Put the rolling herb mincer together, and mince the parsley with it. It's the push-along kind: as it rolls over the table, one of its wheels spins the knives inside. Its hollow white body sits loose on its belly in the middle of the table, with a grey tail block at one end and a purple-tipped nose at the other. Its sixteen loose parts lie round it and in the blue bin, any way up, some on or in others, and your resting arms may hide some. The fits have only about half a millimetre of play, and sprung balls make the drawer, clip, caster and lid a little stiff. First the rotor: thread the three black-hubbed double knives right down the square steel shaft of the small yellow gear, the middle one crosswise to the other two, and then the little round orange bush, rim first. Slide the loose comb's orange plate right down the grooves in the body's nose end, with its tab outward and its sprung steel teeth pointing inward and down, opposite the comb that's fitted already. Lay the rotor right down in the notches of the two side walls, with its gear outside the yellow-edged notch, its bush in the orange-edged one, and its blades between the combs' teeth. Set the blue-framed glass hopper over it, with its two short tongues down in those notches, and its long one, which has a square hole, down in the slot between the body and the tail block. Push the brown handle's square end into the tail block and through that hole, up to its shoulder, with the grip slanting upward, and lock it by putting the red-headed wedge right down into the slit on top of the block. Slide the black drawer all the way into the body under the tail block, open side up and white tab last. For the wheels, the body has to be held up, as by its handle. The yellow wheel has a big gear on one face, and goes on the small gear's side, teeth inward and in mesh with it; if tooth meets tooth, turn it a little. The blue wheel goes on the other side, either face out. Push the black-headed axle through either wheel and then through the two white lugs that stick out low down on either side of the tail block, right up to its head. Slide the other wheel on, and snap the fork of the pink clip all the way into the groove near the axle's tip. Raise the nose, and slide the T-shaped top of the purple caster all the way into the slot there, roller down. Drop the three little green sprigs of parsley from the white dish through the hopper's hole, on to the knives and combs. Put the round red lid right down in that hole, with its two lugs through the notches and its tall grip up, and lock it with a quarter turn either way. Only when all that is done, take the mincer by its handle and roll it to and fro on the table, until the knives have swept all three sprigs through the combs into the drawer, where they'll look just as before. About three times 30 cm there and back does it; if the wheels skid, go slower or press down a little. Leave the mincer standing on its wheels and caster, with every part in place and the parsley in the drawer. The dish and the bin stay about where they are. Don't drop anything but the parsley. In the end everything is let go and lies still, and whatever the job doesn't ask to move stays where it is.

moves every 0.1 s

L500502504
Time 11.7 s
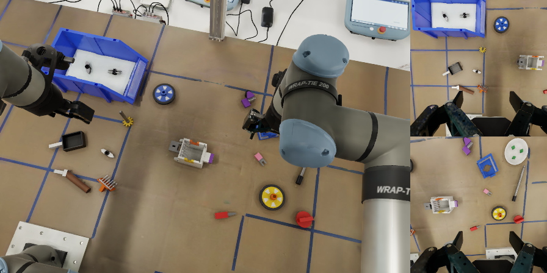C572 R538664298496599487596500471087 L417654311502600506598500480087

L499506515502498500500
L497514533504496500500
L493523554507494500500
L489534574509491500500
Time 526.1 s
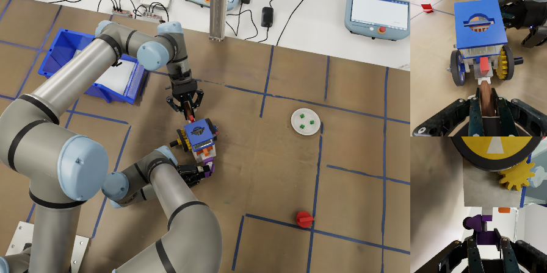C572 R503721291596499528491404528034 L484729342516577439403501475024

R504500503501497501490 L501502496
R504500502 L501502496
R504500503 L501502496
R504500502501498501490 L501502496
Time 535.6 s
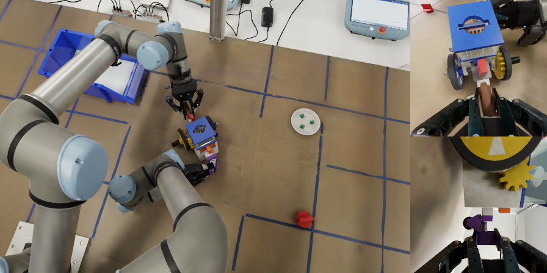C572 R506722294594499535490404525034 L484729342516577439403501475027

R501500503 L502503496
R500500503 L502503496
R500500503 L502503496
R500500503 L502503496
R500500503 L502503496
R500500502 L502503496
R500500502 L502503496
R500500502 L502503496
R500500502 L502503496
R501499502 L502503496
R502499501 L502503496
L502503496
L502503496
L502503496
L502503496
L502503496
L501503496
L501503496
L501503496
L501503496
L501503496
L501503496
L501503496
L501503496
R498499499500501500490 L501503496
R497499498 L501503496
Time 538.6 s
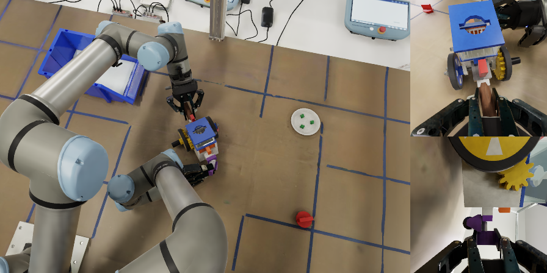C572 R505722293595499533491404525034 L485729341516577439403501475027

R491500493500505501490 L500502498
R491499492500505500490 L500502498
R490499492500506500490 L500503499
R489499492500506500490 L499503500
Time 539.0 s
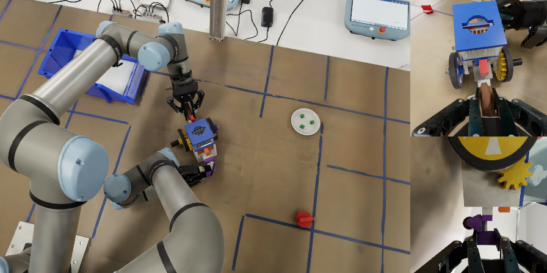C572 R503721291596500529492404525034 L485729341516577438403501475025

R489499492500506500490 L499502500
R489500492500506500490 L499502500
R489500491500506500490 L499502500
R488500491500507500490 L499502500
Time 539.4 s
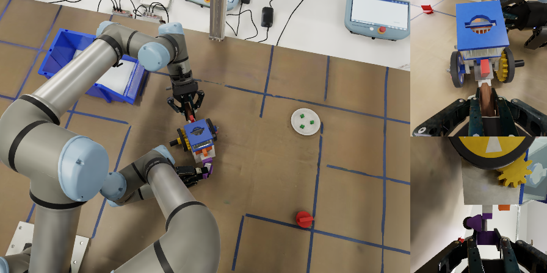C572 R501721289597500524494403525034 L485729341516577438403501475024

R488499491500507500490 L499502500
R488499491500507500490 L499502500
R488499491500507500490 L499502500
R488499491500506500490 L499502500
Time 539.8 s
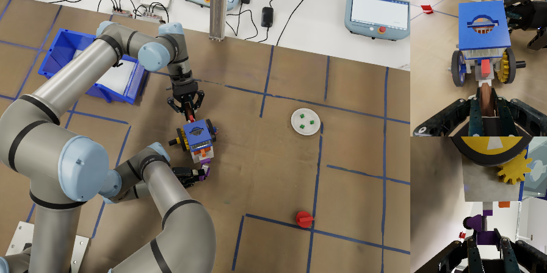C572 R498721288598500518495403526034 L485729340516577438403501475023

R491499493500505500490 L499502500
R494498492500503500490 L499502500
R497498492 L499502500
R498498491 L499502500
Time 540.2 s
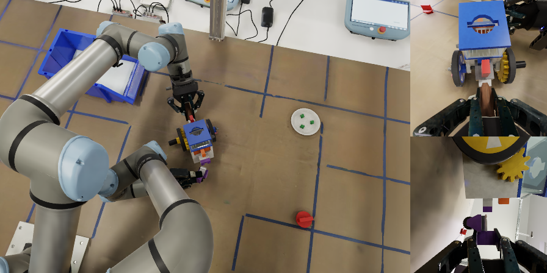C572 R496721286599500515496403526034 L485729340516577438403501475023

R499498491 L499502500
R500497490 L499502500
R500497491 L499502500
R500497491 L499502500
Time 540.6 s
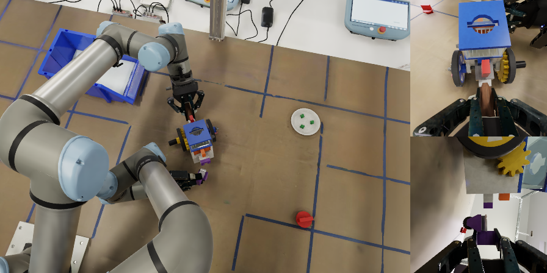C572 R496721284599500515496403526034 L485729340516577438403501475023

R500497492500501500490 L499502500
R500497493 L499502500
R500497493
R501498494
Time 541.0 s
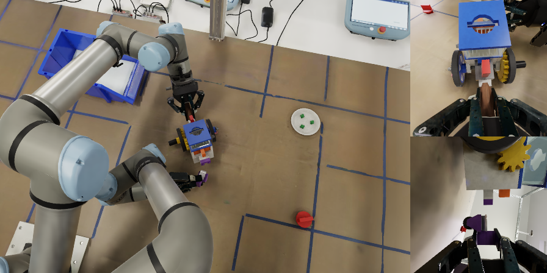C572 R496720282599500514496403526034 L485729340516577438403501475023

R501498495
R501498495
R500498495
R500498495
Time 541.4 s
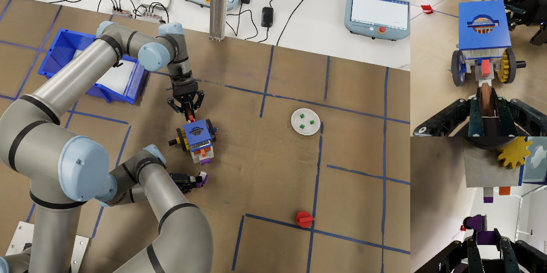C572 R496720282599500514496403526034 L485729340516577438403501475023

R500498495
R500498495
R500498494
R500498494
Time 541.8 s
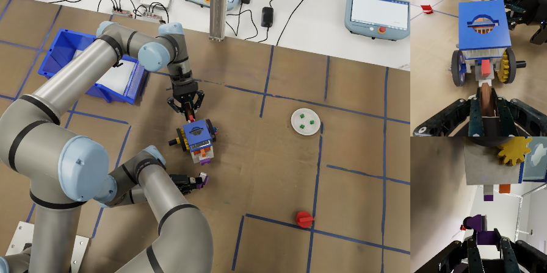C572 R496720281599500514496403526034 L485729340516577438403501475023

R500498494
R500498495
R500498496
R500498497
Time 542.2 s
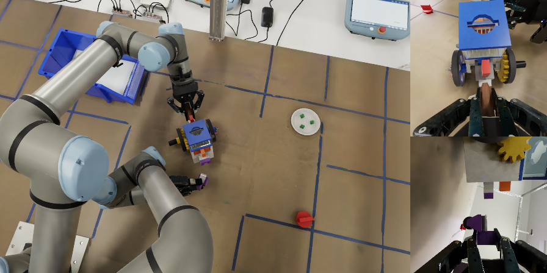C572 R496719280599500514496403526034 L485729340516577438403501475023

R500498498
hold
hold
hold
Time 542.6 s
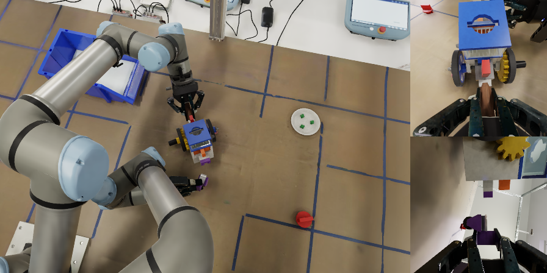C572 R496719279599500514496403526034 L485729340516577438403501475023

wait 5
R501501500
R503501497502502501490
R506502494505503503490
R510503489509505506490
R514503485513507509490
R517505480516509512490
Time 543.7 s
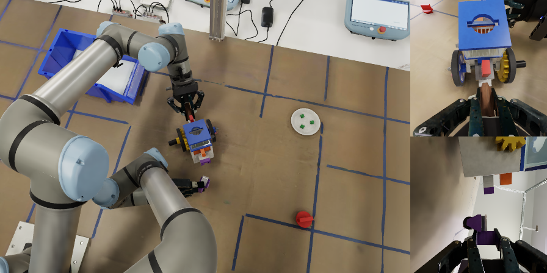C572 R498720277599503510501402520034 L485729340516577438403501475022

R520507476520511515490
R521509473523513517490
R522511470526515519490
R522514469528516521490
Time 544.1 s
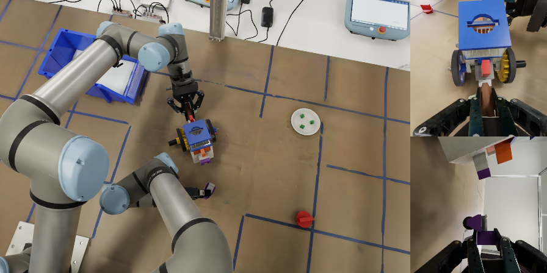C572 R503722271599516502516401501034 L485729340516577438403500475022

R521516468530517523490
R519518469531517525490
R516519470532518527490
R513520472533518528490
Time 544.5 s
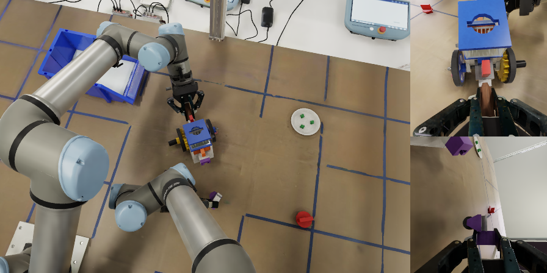C572 R508726263593536495533410473034 L485730340516577438403500475022

R510519474533518529490
R507518477533517530490
R504516480533516530490
R502514483533515530490
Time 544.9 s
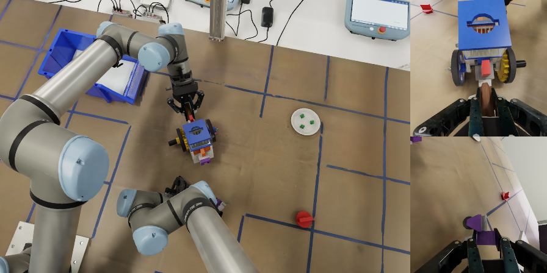C572 R510730257580559495547431445034 L485730340516577438403500475022

R499511486532514529490
R497507488531513529490
R496503490529512528490
R495500492527511526490
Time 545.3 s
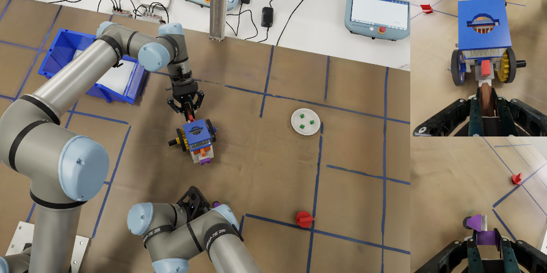C572 R509732254564577505553461425034 L485730340516577438403500475023

R494497494525509524490
R494495495523508522490
R495494496520506519490
R495494496517505516490
